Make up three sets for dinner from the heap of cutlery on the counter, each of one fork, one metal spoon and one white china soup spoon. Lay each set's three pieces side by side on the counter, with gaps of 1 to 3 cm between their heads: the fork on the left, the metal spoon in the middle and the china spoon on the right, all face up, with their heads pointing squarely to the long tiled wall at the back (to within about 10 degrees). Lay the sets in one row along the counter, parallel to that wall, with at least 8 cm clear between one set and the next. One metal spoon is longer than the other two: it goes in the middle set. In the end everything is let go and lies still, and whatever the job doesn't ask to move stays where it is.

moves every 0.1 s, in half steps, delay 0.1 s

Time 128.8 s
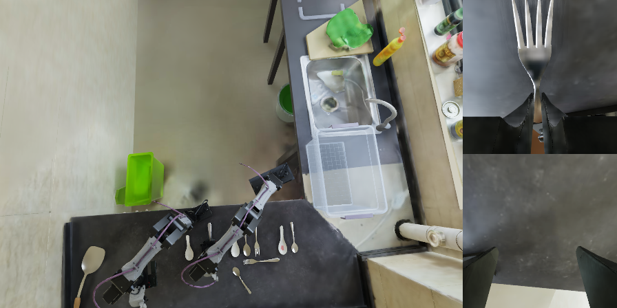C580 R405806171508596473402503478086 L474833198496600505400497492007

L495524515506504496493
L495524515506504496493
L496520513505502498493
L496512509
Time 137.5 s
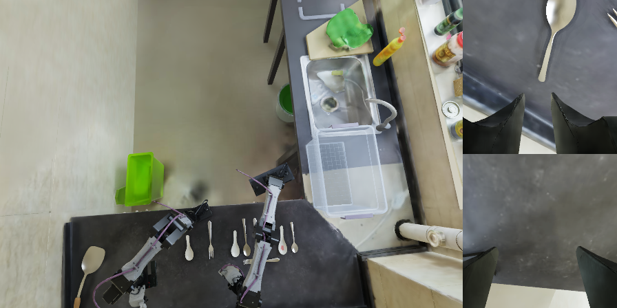C580 R405806171508596473402503478086 L514818147483599495571515569028

L504566502503510466500
L496580500503510466500
L492594503505512467500
L498594504508508475500
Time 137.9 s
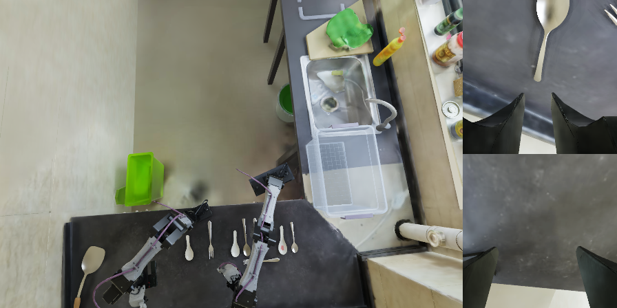C580 R405806171508596473402503478086 L515823147495600494574508567028

L505586503509504482500
L506572501508502488500
L503568504509502491500
L500560504508502493500
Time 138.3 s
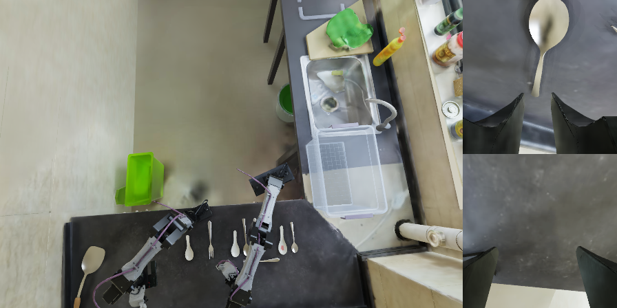C580 R405806171508596473402503478086 L515831147502600496575501566028

L500556504508502493500
L500550504507502495500
L500546504507502495500
L499542506507502495500
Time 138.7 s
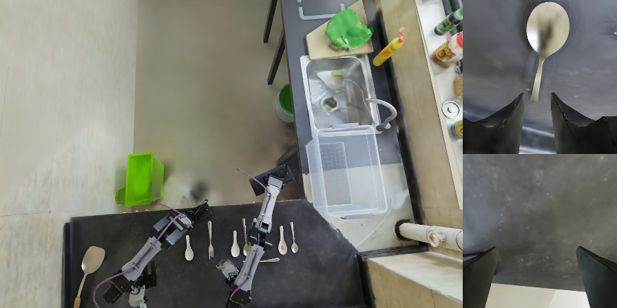C580 R405806171508596473402503478086 L515832147502600496575501566028

L498540504507502495500
L498540504507502495500
L497538501504502495500
L497522501
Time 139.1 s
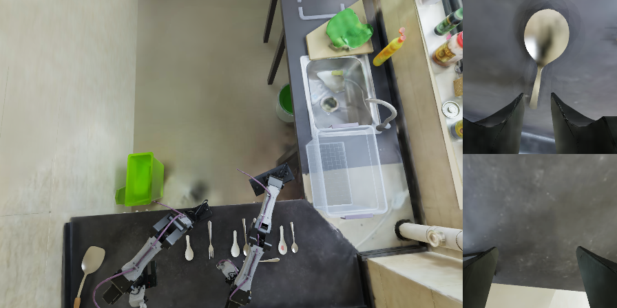C580 R405806171508596473402503478086 L515836147504600499575498566028

L496504500
L496502500500502500472
L497502501500502500472
L498502499500502500489
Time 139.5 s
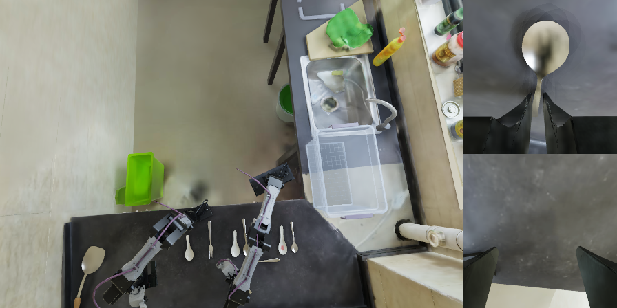C580 R405806171508596473402503478086 L515837148505600499576497565009

L499504502500500500494
L499502502500500500494
L501502503502500501494
L501498503
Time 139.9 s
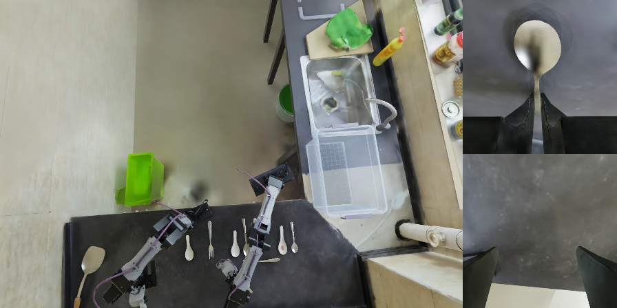C580 R405806171508596473402503478086 L515837147505600498576497565006

L501494503
L499476502497500501494
L498458499494500504494
L500440500495500502494
L502422501495500502494
L498414490489500504494
L494432479487500505494
L497468488493500501494
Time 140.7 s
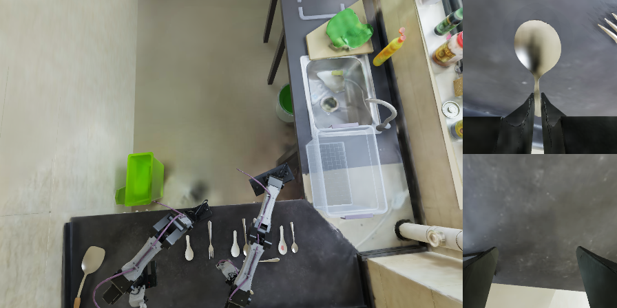C580 R405806171508596473402503478086 L515827148504600498576498565006

L498490490
L499496493
L498490495
L499486493
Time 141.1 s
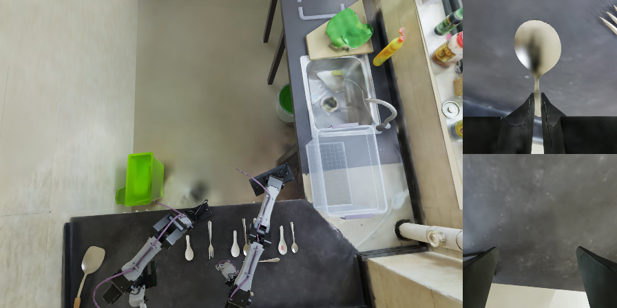C580 R405806171508596473402503478086 L515827148505600497576498565006

L498486495
L500490496
hold
hold
